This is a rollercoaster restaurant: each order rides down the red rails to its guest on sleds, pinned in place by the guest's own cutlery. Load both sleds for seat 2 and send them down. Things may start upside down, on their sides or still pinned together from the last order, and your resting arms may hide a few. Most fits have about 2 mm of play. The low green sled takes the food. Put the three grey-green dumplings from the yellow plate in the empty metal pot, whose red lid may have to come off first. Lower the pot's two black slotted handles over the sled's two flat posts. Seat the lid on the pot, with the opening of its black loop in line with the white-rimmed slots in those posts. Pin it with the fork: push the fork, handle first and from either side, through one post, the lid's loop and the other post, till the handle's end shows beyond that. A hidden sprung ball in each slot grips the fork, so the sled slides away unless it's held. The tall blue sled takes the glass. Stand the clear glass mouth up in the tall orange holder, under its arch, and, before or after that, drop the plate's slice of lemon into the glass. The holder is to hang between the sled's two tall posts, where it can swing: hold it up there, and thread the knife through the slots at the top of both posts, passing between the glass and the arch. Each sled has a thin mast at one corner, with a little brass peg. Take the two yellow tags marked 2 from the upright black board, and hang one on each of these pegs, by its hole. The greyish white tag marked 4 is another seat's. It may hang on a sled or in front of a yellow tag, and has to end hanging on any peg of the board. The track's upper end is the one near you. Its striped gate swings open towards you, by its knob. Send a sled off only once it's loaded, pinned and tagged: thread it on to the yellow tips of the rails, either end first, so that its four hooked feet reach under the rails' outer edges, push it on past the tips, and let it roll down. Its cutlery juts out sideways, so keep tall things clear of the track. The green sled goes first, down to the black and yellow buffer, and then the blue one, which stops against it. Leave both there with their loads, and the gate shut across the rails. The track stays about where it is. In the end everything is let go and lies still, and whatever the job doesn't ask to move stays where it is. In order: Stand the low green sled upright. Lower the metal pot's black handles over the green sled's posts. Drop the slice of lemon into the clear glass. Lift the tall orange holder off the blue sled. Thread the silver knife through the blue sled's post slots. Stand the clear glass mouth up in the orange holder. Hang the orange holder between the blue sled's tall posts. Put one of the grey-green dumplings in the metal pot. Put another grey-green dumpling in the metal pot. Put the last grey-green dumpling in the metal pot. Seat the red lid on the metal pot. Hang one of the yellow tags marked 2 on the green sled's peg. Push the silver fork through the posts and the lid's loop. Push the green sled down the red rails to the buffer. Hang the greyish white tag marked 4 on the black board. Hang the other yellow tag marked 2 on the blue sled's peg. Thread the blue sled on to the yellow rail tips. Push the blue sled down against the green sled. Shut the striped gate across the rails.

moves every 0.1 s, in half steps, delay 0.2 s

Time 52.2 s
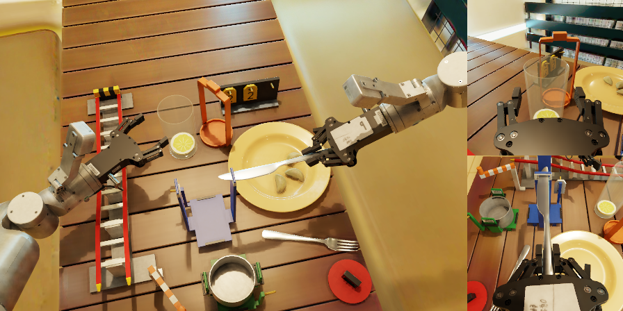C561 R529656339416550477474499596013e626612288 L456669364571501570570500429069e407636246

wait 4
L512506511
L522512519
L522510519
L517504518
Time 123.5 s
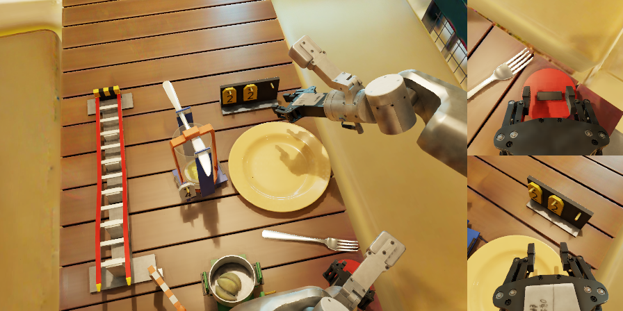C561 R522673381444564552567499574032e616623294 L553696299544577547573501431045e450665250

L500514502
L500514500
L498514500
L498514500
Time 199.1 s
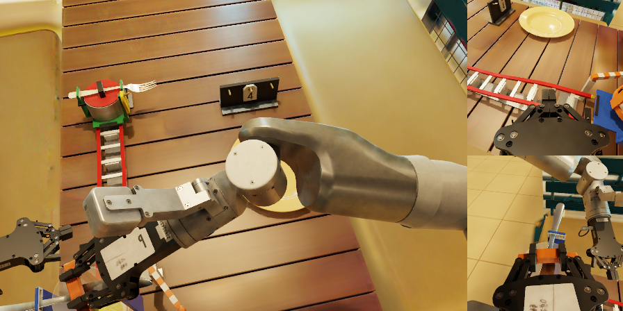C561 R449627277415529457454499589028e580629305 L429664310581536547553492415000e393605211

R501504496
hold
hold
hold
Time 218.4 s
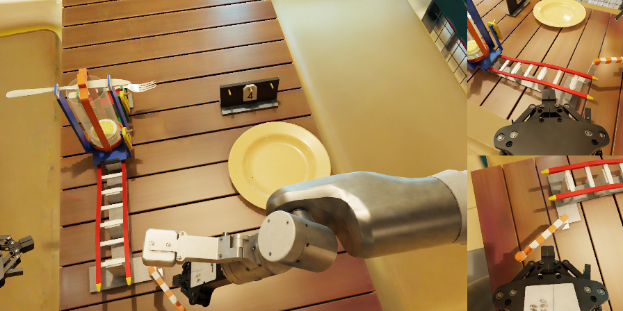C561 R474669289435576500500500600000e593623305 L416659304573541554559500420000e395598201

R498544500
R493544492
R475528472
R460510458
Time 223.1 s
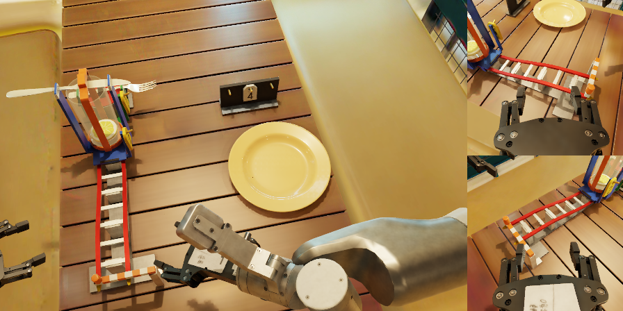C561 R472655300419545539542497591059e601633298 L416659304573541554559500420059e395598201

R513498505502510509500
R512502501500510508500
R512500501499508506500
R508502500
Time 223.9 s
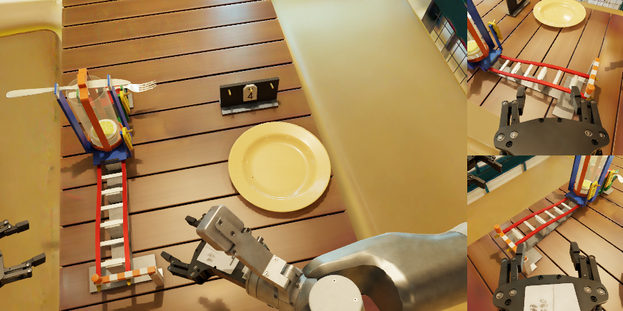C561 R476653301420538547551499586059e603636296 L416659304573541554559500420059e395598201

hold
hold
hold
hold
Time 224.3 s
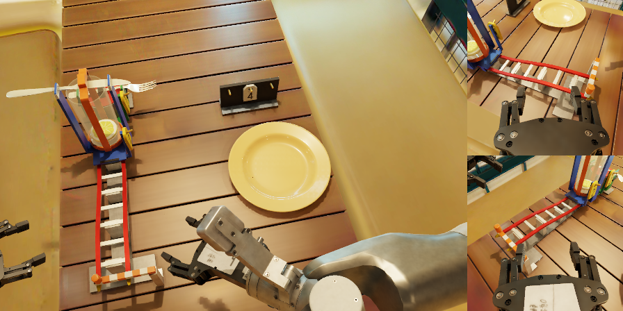C561 R476654301420538547551499586059e603636295 L416659304573541554559500420059e395598201

hold
hold
hold
hold
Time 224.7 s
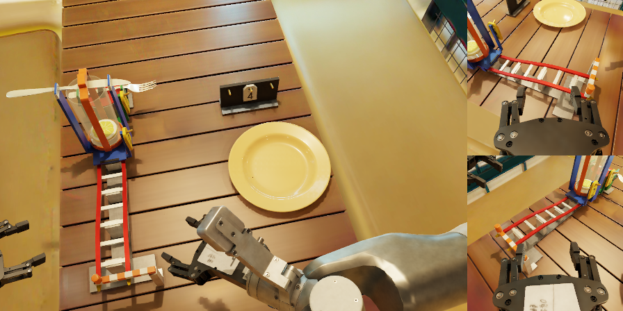C561 R476654301420538547551499586059e603636295 L416659304573541554559500420059e395598201

hold
hold
hold
hold
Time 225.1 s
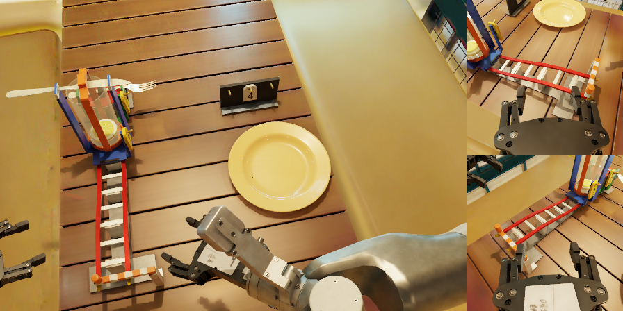C561 R476654301420538547551499586059e603636295 L416659304573541554559500420059e395598201

done
